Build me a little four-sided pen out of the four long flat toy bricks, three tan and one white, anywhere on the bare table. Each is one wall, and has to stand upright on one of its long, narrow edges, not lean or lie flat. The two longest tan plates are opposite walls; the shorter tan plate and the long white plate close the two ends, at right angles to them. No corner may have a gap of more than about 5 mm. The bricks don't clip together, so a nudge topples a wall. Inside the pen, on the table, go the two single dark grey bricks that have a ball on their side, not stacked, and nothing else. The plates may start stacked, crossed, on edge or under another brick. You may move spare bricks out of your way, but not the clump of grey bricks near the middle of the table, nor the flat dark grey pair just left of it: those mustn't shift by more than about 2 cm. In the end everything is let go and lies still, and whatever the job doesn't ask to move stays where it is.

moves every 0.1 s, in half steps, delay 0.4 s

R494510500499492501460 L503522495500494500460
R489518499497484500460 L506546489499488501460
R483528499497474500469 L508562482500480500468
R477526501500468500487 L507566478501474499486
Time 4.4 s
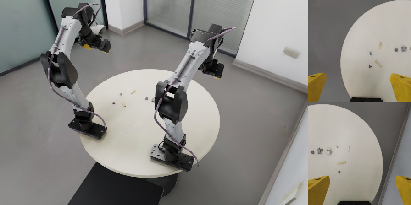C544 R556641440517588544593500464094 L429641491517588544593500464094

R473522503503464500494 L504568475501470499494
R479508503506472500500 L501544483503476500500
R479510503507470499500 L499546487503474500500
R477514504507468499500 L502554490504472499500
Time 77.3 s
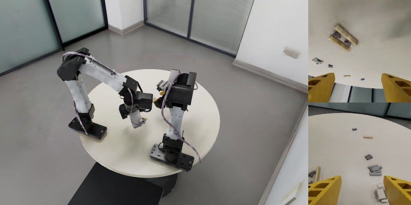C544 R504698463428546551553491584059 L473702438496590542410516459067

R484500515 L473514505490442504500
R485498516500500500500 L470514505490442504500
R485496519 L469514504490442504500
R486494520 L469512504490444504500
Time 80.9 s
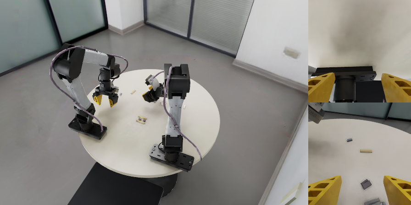C544 R489701478426545551554493584059 L435702450493592462595494468068

R497494508 L494508487493498501500
R498498504 L496504493
L497504497
hold
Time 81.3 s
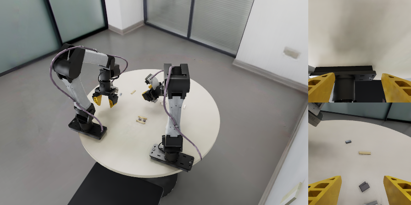C544 R488700480426544551553491584059 L434703449493591460595493469068

hold
hold
hold
R496500504 L490500501499484501500
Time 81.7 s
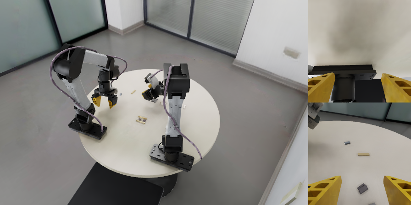C544 R488699480426544552553490584059 L434703448494591458595493470068

R491500508 L480500504499468501500
R489500512 L474500507497456500500
R489500512 L474498507499450501500
R491500514 L477496507499448501500
R491502514 L477496507499448501500
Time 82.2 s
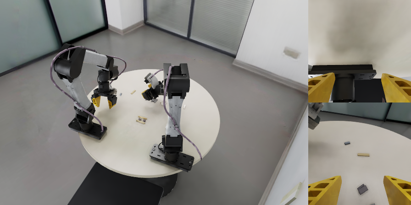C544 R487699481426544552553490584059 L433703448495590457597493475068

R491502514 L477494507499448501500
R492502512 L477494507499448501500
R491500514 L477494507500448503500
R491500514 L477494507500448503500
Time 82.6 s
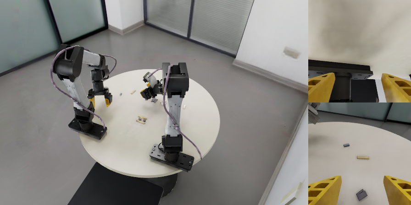C544 R485699483426543551553490584059 L428704449507589454600493502068

R489500512 L477494507499448501500
R491500514501502501500 L475494508499448501500
R491502514 L477496507499448501500
R491502514 L478496509499448501500
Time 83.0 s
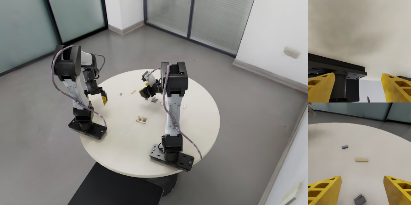C544 R483699485426544551553490584059 L423704450519588456595494530068

R491502511 L478496509497448503500
R489500512 L477496510499446501500
R491500514 L477496510499446501500
R491502514 L475496511499446501500
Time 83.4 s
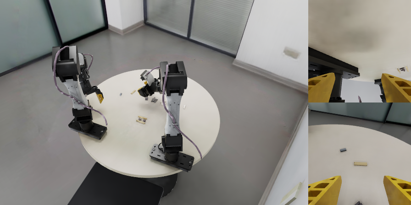C544 R481699487426543552553490584059 L419704452531587462582495556068

R491502514 L477496513499448501500
R491502514 L477498513499446501500
R491502514 L476498516499446501500
R491502514 L475498514499446501500
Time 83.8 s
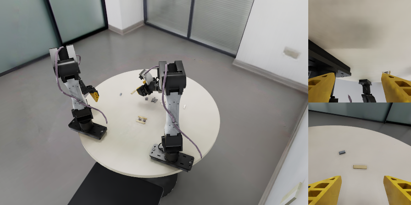C544 R479699489426543552553490584059 L414703452541586470563497578068

R491502514500500503500 L474498515499446501500
R491502514 L474498515497446500500
R491502514 L475498514497446500500
R488502511 L475498514497444500500
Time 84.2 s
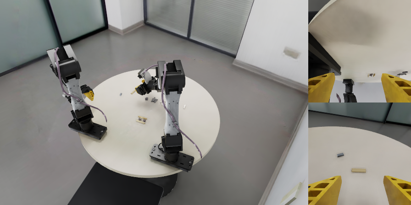C544 R477699492426543552553490584059 L410703454549585482538498593068

R488500513 L474498515497444500500
R489502512 L474498515497444500500
R491502514 L475496517499444501500
R491504514 L474496515499444501500
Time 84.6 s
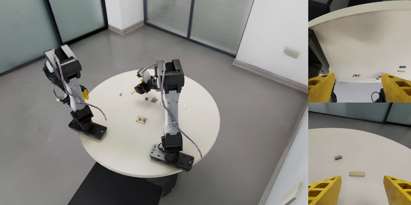C544 R476699494425542552553490584059 L406703455553585495510500599068

R491504514 L474494515499444501500
R491504511 L472494517499444501500
R491506511 L472494517499442501500
R491506511 L471492515499442501500
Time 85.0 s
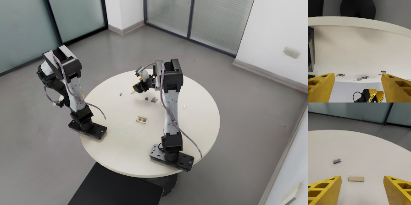C544 R473699496425541552553490584059 L401704457553585508482502598068

R491512511 L471490515499442501500
R491516511 L471490515500442500500
R492524509494502500500 L471492515500442500500
R492530509493502498500 L471492515499440499500
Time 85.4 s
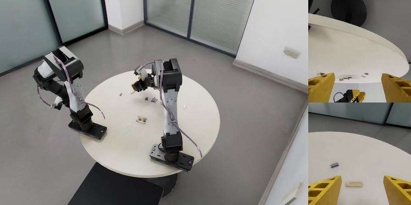C544 R471699499425541552553489584059 L396704459547585522455502589068

R492536509492502500500 L471490515499440499500
R492540509490502498500 L469490514500440497500
R494530505493502498500 L481492509500456497500
R497528503493502498500 L485492508500464497500
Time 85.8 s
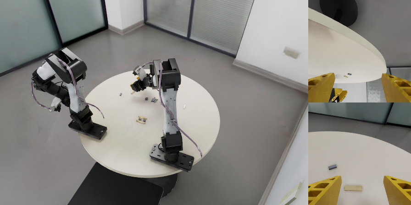C544 R470701500425541552553491584059 L392704460538586534431502573068

R499526501493502498500 L488492508500470497500
R499528501493502498500 L485492508501472499500
R500526500493500498500 L488494505501478499500
R500524500 L491494505501482501500
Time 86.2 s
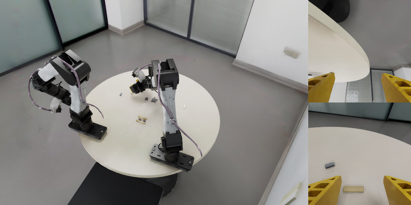C544 R468706502425544550553494584059 L388703462529586542415502553068

R501522499496500498500 L491494505501486501500
R502524496493500498500 L491492505501488501500
R502524496493500498500 L491494505501490501500
R500518497 L491494505503492503500
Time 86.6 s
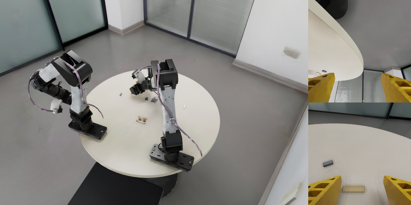C544 R468710502426546549553496584059 L386703462525586544410504543068

R500514497 L493494504503494503500
R500510497 L496494504
R502508496 L496492504
R502508496 L496492504
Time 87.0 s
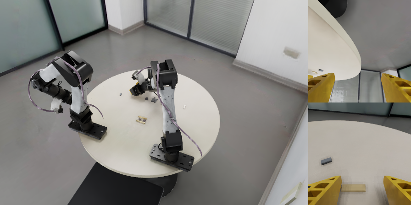C544 R468713502426547548553497585059 L386703462523586545408504539068

R502508496 L496494504
R502508496 L497496503
R500506497
R501504499
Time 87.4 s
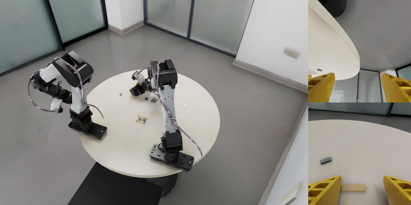C544 R468713502426547548553497585059 L385703462522586546407504538068

hold
hold
hold
hold
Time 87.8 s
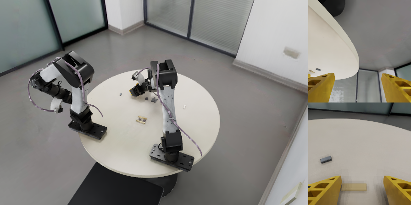C544 R468714502426548548553498585059 L385702463521586547407503537068

R499504493500500500495
R497506487499498499495
R495512483
R494516478497498500500
R498516480
R500520482494500500500
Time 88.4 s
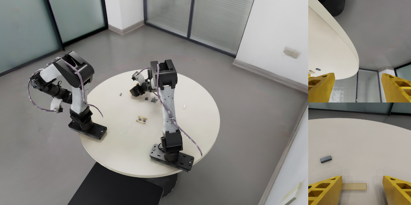C544 R468714501426548548553498585056 L385702463521586547407503537068

R502524485493500498500
R504526483493500498500
R502528482493500498500
R502522485
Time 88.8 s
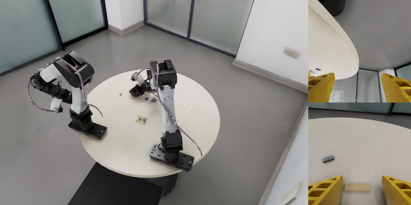C544 R467714501426548547553498585055 L385702463521586547407503537068

R502520485
R502518485
R502516485
R502514485
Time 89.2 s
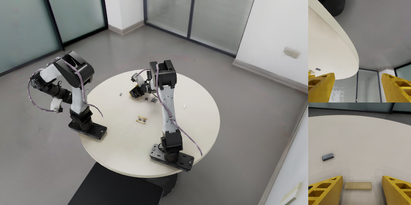C544 R467716500426549546553499585055 L385702463521586547407503537068

R502514485
R501510489
R500504494
hold
